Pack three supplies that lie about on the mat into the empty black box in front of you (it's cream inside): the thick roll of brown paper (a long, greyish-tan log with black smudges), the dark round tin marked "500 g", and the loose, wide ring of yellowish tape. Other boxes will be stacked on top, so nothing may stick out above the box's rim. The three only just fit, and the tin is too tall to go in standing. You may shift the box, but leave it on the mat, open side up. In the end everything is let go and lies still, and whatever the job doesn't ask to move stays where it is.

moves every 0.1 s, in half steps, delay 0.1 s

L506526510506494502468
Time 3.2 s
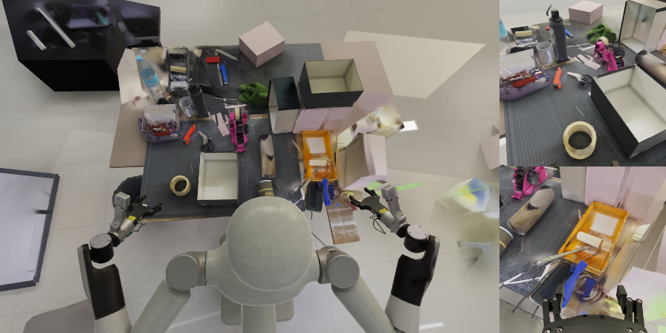C568 R617735316466556576590497543070e613713192 L400736306528559576594501465069e413703183

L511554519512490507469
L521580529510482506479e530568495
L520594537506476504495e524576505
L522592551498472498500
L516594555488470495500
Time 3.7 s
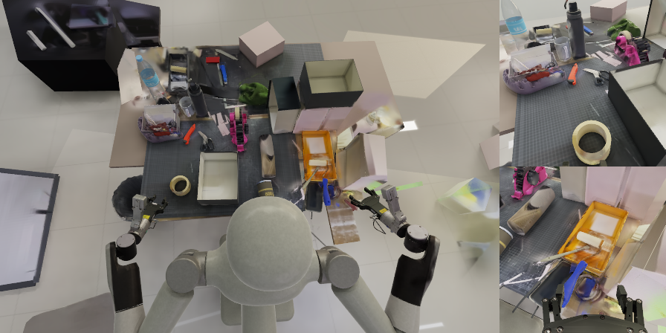C568 R617735316466556576590497543070e613713192 L401757314507557582599508485039e414715187

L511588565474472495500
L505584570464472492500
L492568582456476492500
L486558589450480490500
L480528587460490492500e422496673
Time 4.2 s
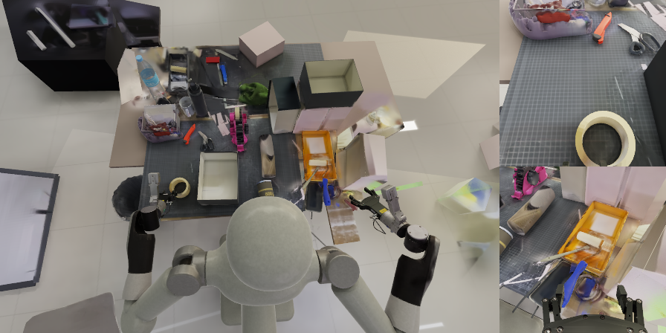C568 R617735316466556576590497543070e613713192 L401780329494583555599500510039e401730212

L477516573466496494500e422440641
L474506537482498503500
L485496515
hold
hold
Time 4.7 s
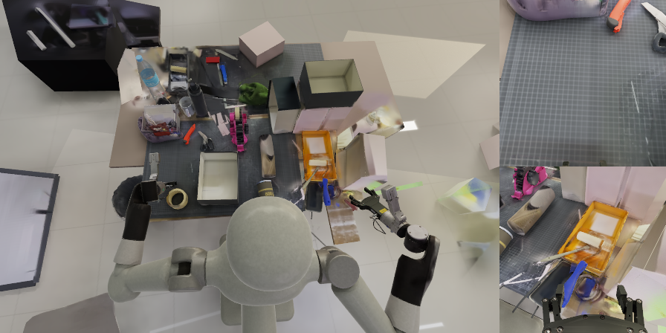C568 R617735316466556576590497543070e613713192 L398782338495590542599500512039e391726233

hold
L497500478500496500500
L494500454500494500500
L495504430500492498500e497470432
L494506418498488498500e502466420
L493508426496492502500
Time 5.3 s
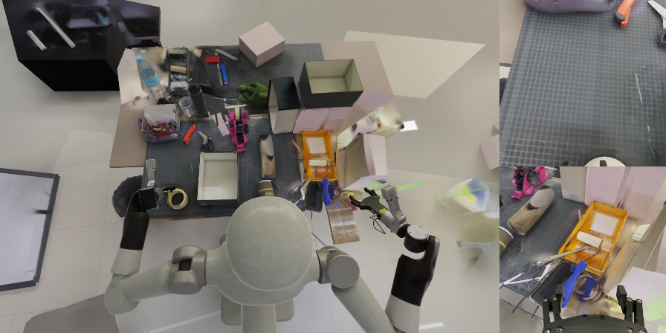C568 R617735316466556576590497543070e613713192 L396782327493590543598499518039e392724224

L497506442498494500500
L499502468e503484470
L501502488e492478490
L500502496
hold
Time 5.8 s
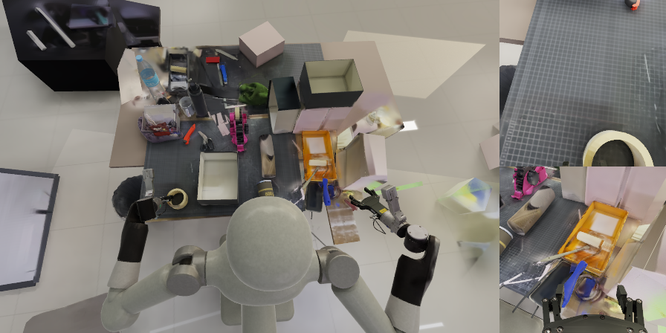C568 R617735316466556576590497543070e613713192 L395782319492590542598499521039e393721215

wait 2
L502510498500494500500
L504520494502490502500
L506528492502488500500e492480496
L504532492502486500500e488476499
L500534490498492502500
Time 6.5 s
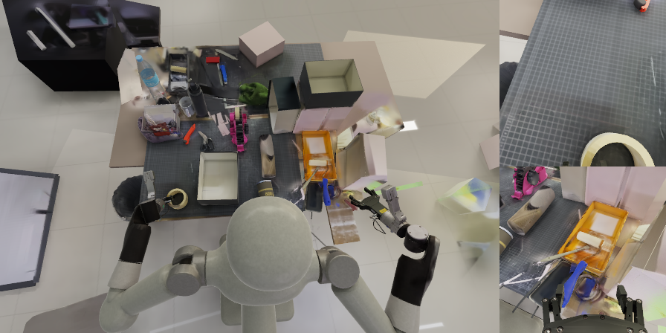C568 R617735316466556576590497543070e613713192 L396787319487589543595499530039e393720215

L504532492
L500524498
L498518498
L498510500500500500461
L498504500500500500461
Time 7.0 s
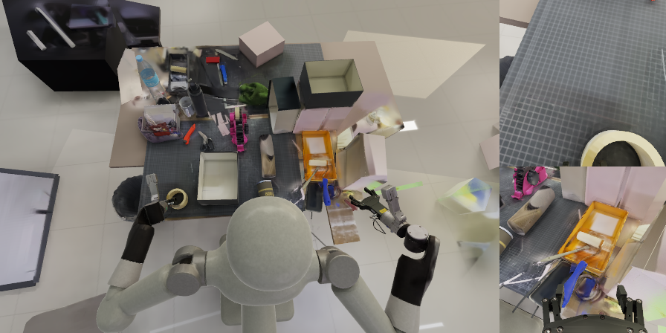C568 R617735316466556576590497543070e613713192 L397792318487590542595499531026e392719215

L498502500500500500474
L496502500500498500486
L496502500500498500486
L498502498500500500486e496492502
Le496492502
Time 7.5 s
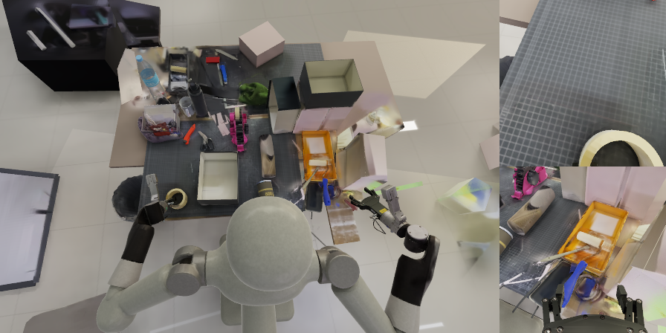C568 R617735316466556576590497543070e613713192 L396792318487589543595499531015e392719215

hold
hold
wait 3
L501482512502496500490
L503462522504494500490
L509444562510494500490
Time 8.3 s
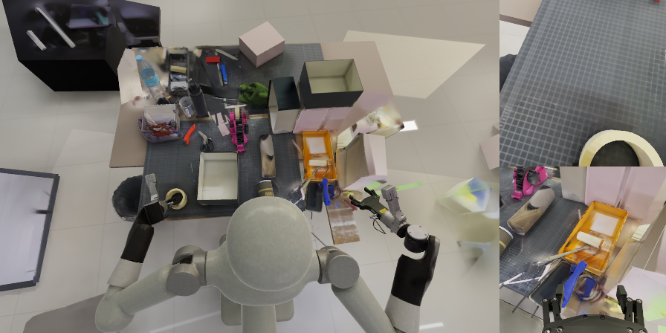C568 R617735316466556576590497543070e613713192 L397790319486590542594499533014e391717219

L512438593512492499490
L511438611512492501490
L511440617512494503490
L515428611510502502490
L521412605510506502490
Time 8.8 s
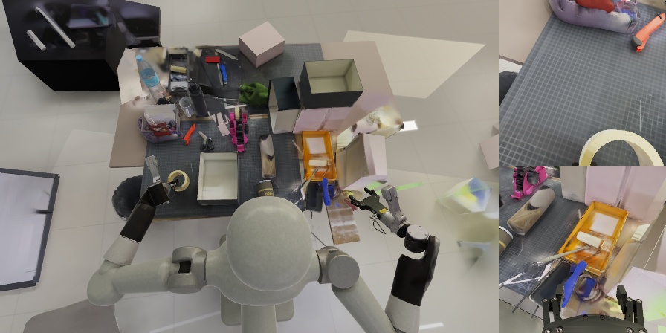C568 R617735316466556576590497543070e613713192 L400777343484587547592497538014e386714238

L546402582510514500490
L570400555508520498490
L592426542506526502490e509502558
L612454541504532502490e515508567
L620478537500534502490
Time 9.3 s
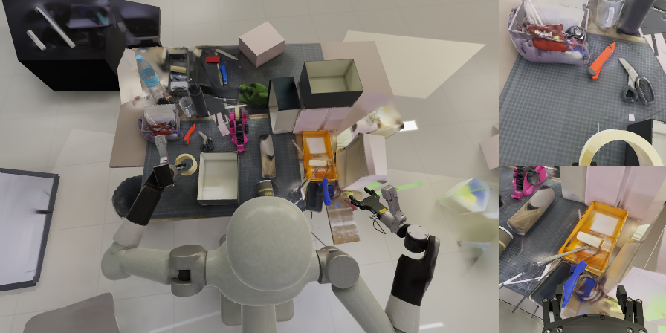C568 R617735316466556576590497543070e613713192 L418760356492586551598498520014e390720256

L622488538500534502490
L625496536496536500490
L623496536494536500490e538498584
L613496535494532502490e536484582
L603494533494530502490
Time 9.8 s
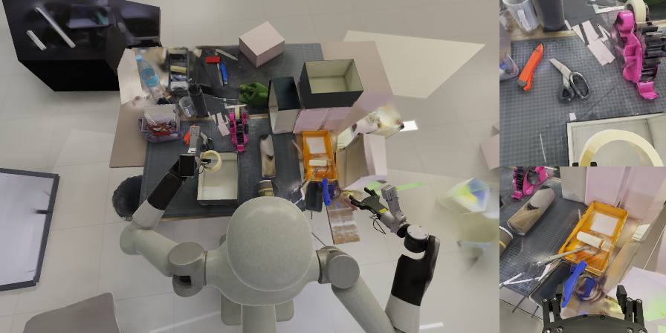C568 R617735316466556576590497543070e613713192 L448761364505588547599500488014e398723274

L581496526494522500490
L561496521496514500490e522474547
L530494511e507476526
L506492506
L498496504
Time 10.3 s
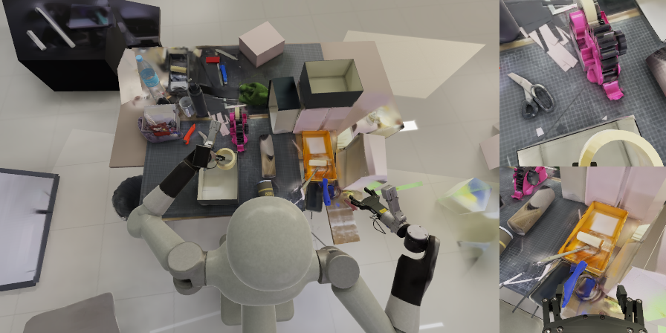C568 R617735316466556576590497543070e613713192 L461760367510590543597500477014e404720285

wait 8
L502512498
L502524496
L504540492e494496494
L506548494498500500490e492494494
L498554496
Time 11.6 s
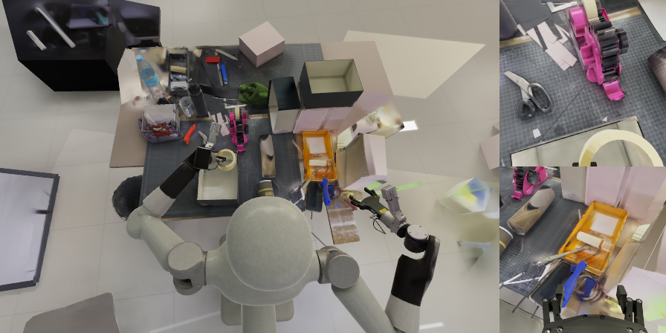C568 R617735316466556576590497543070e613713192 L462767367510590543597500477014e403721283

L498558496
L502562494
L502562494e496500496
L502562494e494494498
L494558496
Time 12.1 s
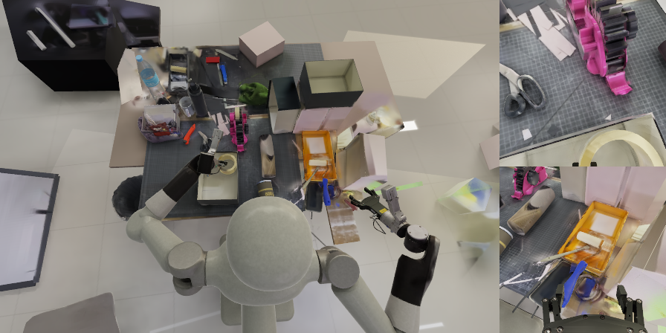C568 R617735316466556576590497543070e613713192 L462781368510590543597500477014e404724282

L498552496
L502550494
L500538496
L500528494
L502514496
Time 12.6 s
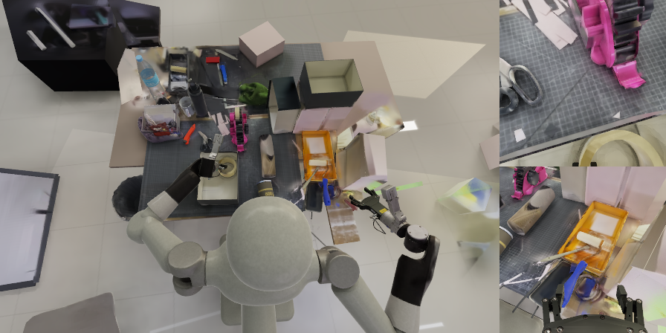C568 R617735316466556576590497543070e613713192 L461790368510590543597500477014e404725281

L502506496e498492504
L502504496e498492504
hold
hold
hold
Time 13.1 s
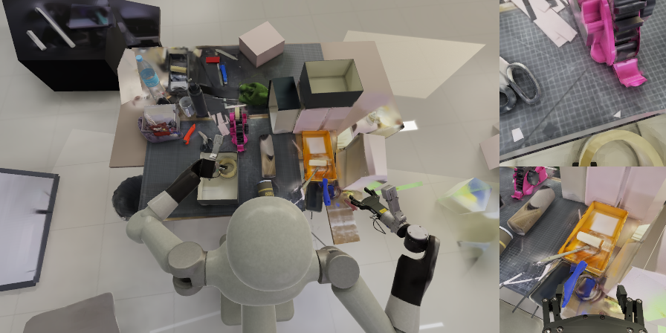C568 R617735316466556576590497543070e613714194 L462791367510590543597500477014e404725281

R491508524502506508500 L500500498498500500514
R482518545503512516500 L500500498498500500512
R461532570503514524500 L500500502500500500510
R450540588501518528500
R434544593495514530500 L496476498
R426546591491510528500 L494448496
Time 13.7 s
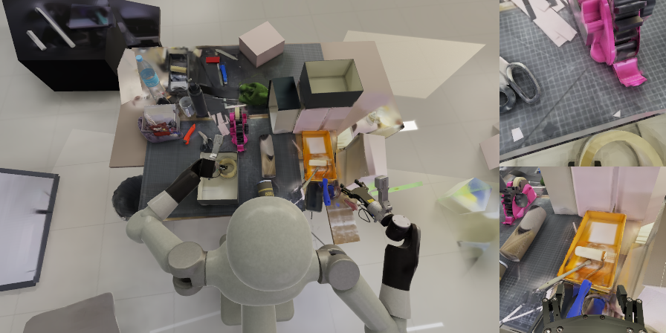C568 R608745333468550580595517527070e617723204 L461790366510590542597500477025e402722280

R420544587487508523500 L476414489
R416540582485506521500 L461398478504504498500e453444474
R410534580483502517500 L437400465508518496500e431432439
R406532578481500515500 L424410455512530495500
R401528574481498513500 L408426446514538495500
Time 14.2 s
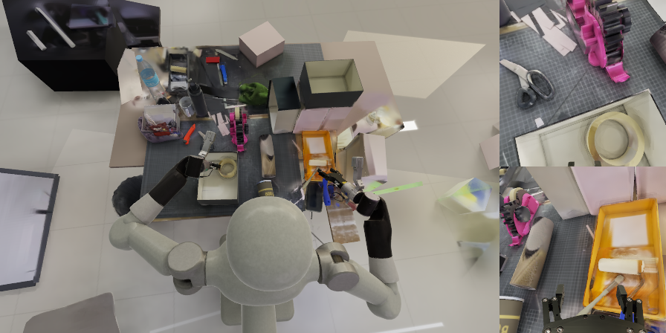C568 R587758353463557574591538516070e624733228 L451767359519588544593497464025e392711271

R399524570481496511500e526492623 L403440438514544493500
R397518565482494507500e514492629 L393444425514552493500e454400358
R399520562480494501500 L382438415516558491500e467396352
R436500541490496502500 L401452421510548496500e481420385
R430498539490494502500 L392452411508548498500e491428389
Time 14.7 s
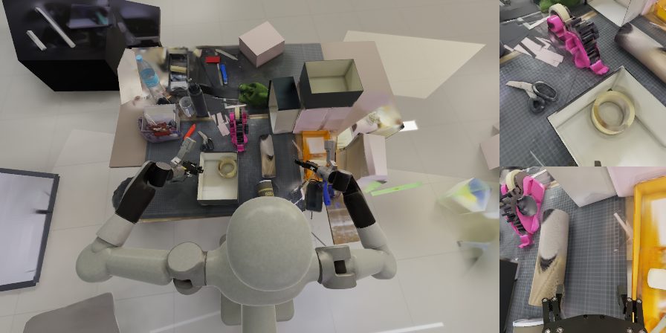C568 R563765367457566561588546511070e623737258 L436756349540580545577497437025e383696248

R410520542480494497500 L388450415510544496500e500438402
R382518549480492495500 L405460438508526498500e505454432
R380514553480490493500 L432480461502510500500
R388520553479490485500e414486626 L473490483
R399524556481490477500e412464624 L486496497
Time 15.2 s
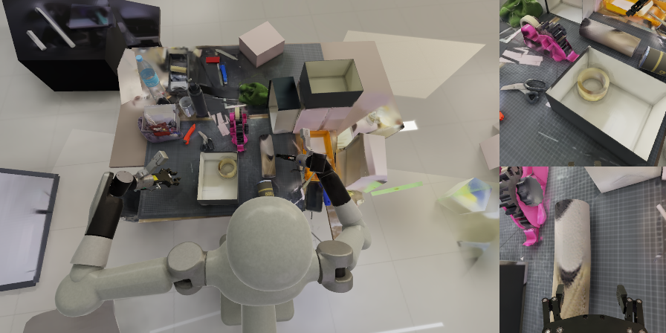C568 R539774377461582543591541506070e607741282 L418747336552576539561500420025e382686233

R432516553489492475500
R454508546493494478500
R479502527497498486500
R490496510e495480518
Re510486506
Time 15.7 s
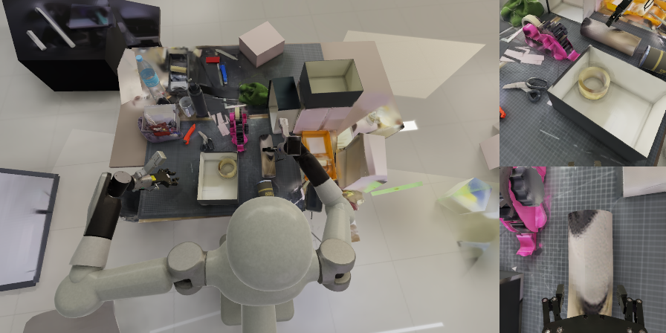C568 R529778385472589535596527507070e593735299 L418747336552576539561500420025e382686232

R504498504
hold
hold
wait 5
R500510498
R498522498
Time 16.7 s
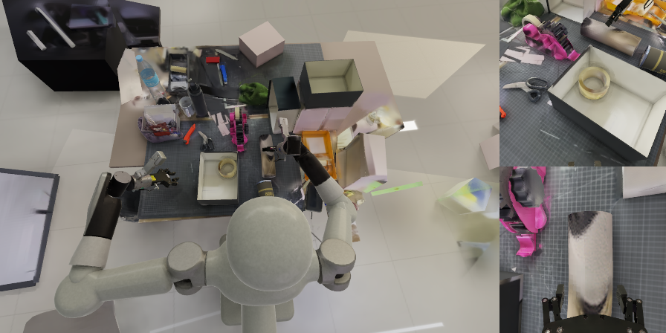C568 R529777386473589536596527507070e594733300 L417747336552576539561500420025e382686232

R496532496
R494534494498500502500e512492499
R492534494e514490501
R502530500
R496524500
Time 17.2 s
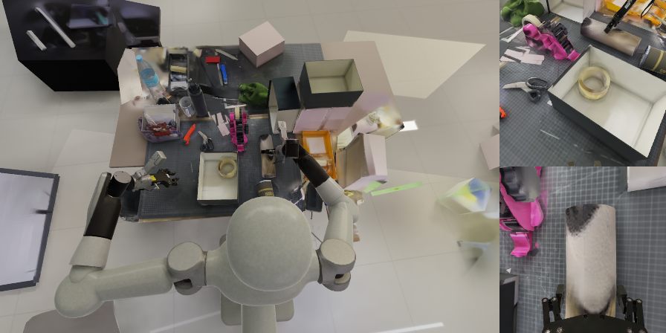C568 R528785385472589536596527507070e595733300 L417747336552576539561500420025e382686232

R494522496
R496516496
R498508496
R498506496498500500460
R498506496500500500460
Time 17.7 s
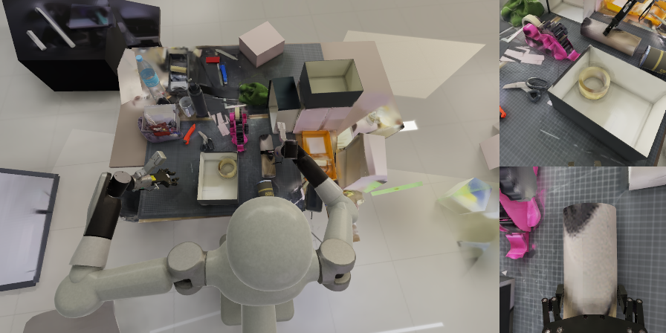C568 R527787385472589536596527507070e595734299 L417747336552576539561500420025e382686232

R498506496500500500460
R500506496
R500506496
R500506496
R498506496
R498506496
R500506496
R500506496
R500506496
R498506496
R498506496
R500506496
R500506496
R500496496
R498488496
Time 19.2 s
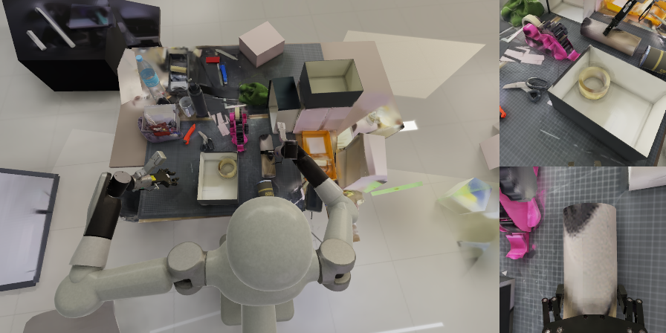C568 R527787385472589536596527507070e595734300 L417747336552576539561500420025e382686232

R498470496
R498450500
R492426506
R488414505e509458522
R478410499e509452526
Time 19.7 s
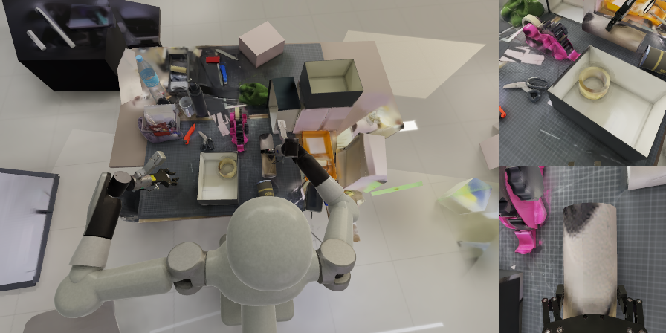C568 R526777383472590534596528506070e595731301 L417747336552576539561500420025e382686232

R476408499
R460418490
R447424484504500504490
R437436477502500508490e491464522
R433444475502498510490e493462520
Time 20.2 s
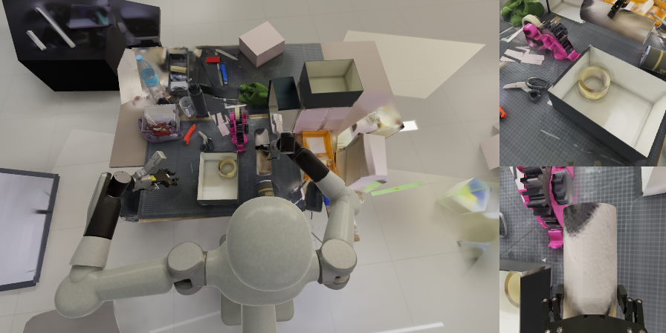C568 R516760379470589534595530505070e593724306 L417747336552576539561500420025e382686232

R431456473504498510490
R427466471503500512490
R422476464503500514490
R424482465501500514490e482500507
R422484462501498516490e480500507
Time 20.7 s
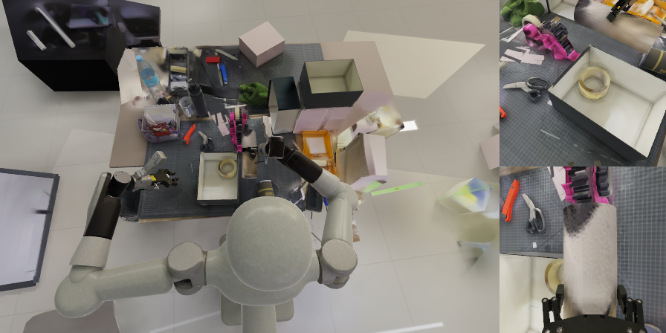C568 R498754371462585535592539504070e589722309 L417747336552576539561500420025e382686232

R423480467503498516490
R422480464501500518490
R420484460499500518490
R420484460501498516490
R422484460501498516490
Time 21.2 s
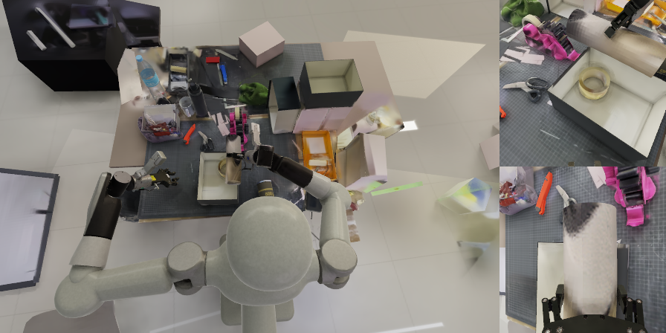C568 R479751362451579536586551504070e582725310 L417747336552576539561500420025e382686232

R422486460499498516490
R420488460499500516490
R420494462501500514490
R422500460501498514490
R434510465499498512490
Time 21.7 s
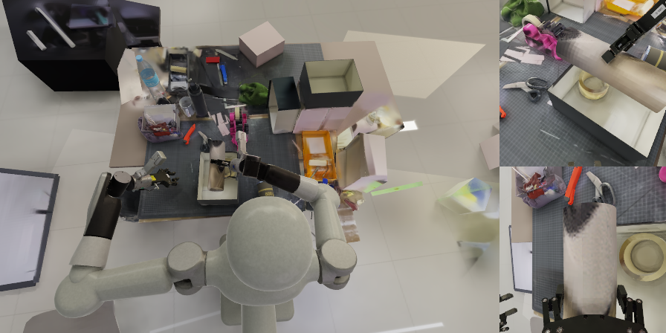C568 R460750353442572537579561504070e572729309 L417747336552576539561500420025e382686232

R445518472500500510490
R465522482500500506490
R478522489
R490510498
R494498498e506496502
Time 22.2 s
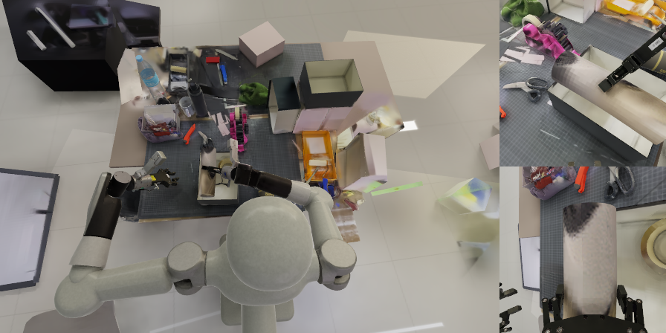C568 R453756349439571536577564503070e568732307 L417747336552576539561500420025e382686232

R496490500e506494504
R498488502
R498488502
R496488502
R498490504
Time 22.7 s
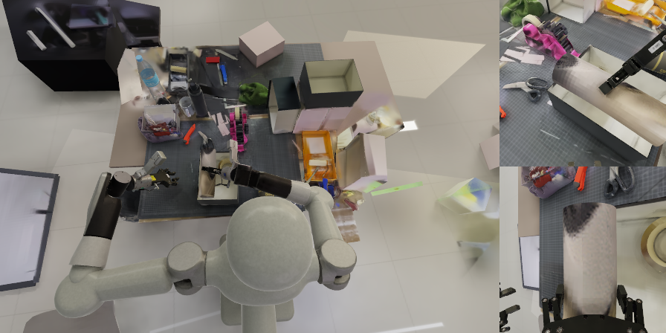C568 R453756349439571536576564503070e568732307 L417747336552576539561500420025e382686232

R498494502
hold
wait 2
R498510502
R498522504500498502490
R500544500
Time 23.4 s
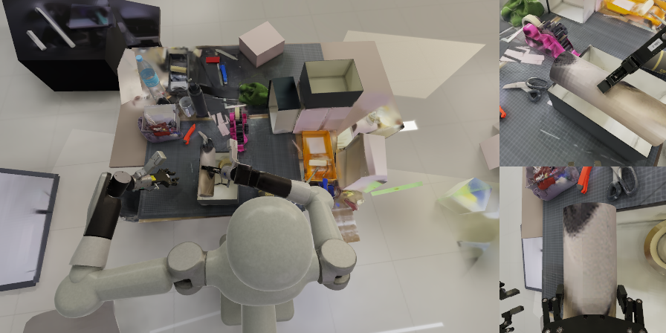C568 R452756350437569537575566505070e568732307 L417747336552576539561500420025e382686232

R504558498
R504564498
R502566498
R502568496
R502568494
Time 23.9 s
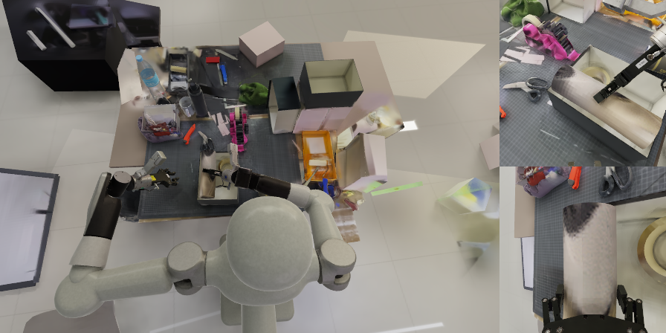C568 R451769350437569537575566505070e569736304 L417747336552576539561500420025e382686232

R498566496
R496566496
R492556494
R492550492
R494538494
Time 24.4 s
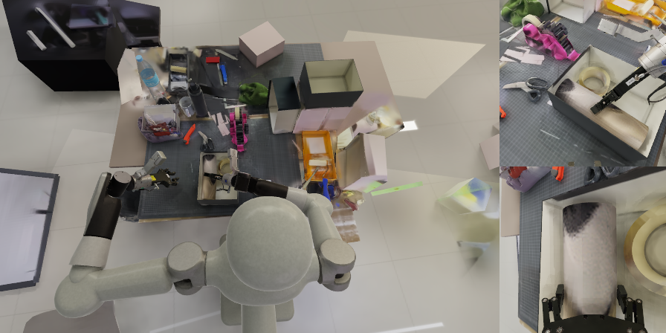C568 R450783350437569536575566505070e568739302 L417747336552576539561500420025e382686232

R498530494
R498518496
R498510496
R500506496
R500504496
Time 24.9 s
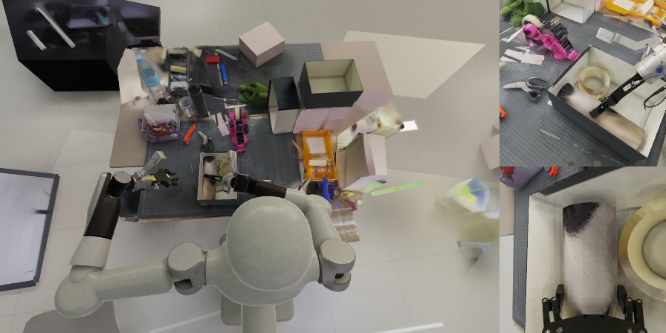C568 R450786350438569536575565504070e567740301 L417747336552576539561500420025e382686232

R500504496
R500504496
R500504496
R500502498
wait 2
R500500500500500500514
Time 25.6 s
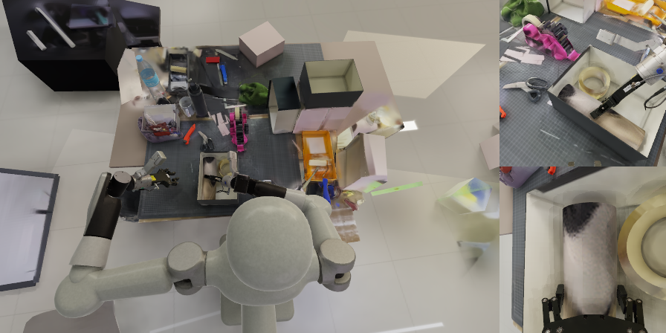C568 R450787350438570536576565504070e567741301 L417747336552576539561500420025e382686232

hold
hold
hold
hold
hold
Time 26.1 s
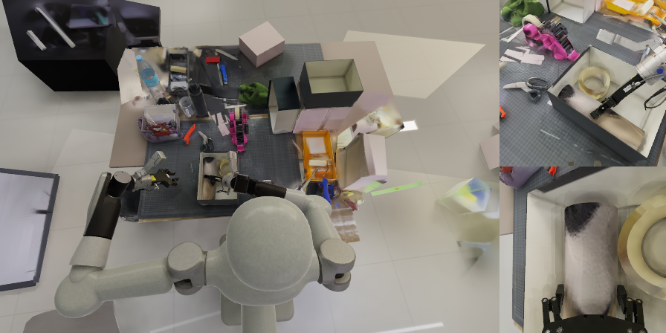C568 R450786350438569536575566504070e568739302 L417747336552576539561500420025e382686232

hold
R514480501506486496500
R528458499512470491500
R534436508521454485500
R532424509527444481500
R528424511529440479500
R526430507529438479500
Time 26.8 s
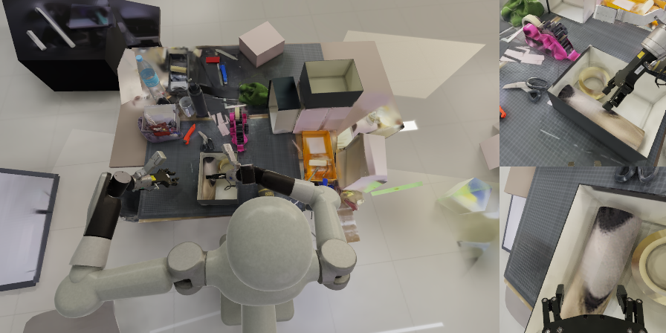C568 R455771347434572519570552548070e575727309 L417747336552576539561500420025e382686232

R542450506531438479500e515438527
R558468501531440479500e525442519
R564486495527442479500
R566492495529440477500
R564498495529438477500
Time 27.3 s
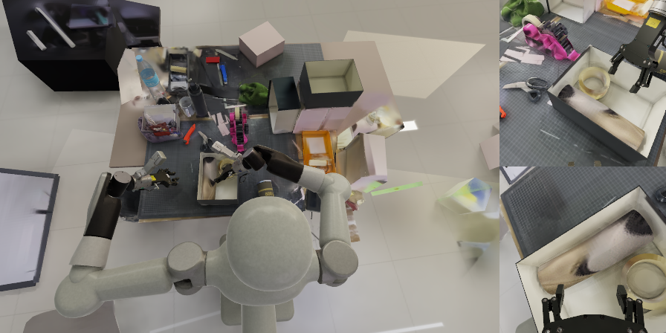C568 R467763344441581501534524591070e579709315 L417747336552576539561500420025e382686232

R564500495529438477500e513390513
R566500497531438477500e508392506
R566500501531438477500
R562502499529440479500
R560504495531440479500
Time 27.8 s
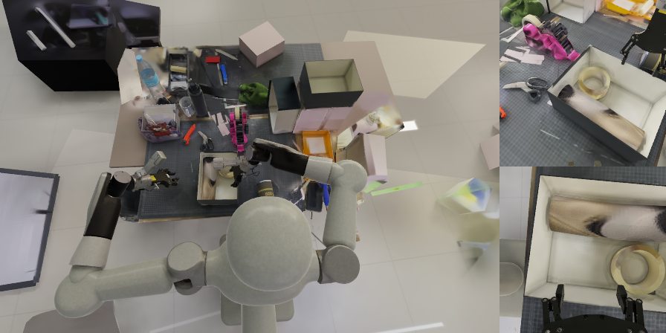C568 R482764340459591493477498597070e581687316 L417747336552576539561500420025e382686232

R560506493531438479500
R560506493529438479500
R560504493527438479500e508468492
R559504489527438479500e514474491
R559506487527438481500
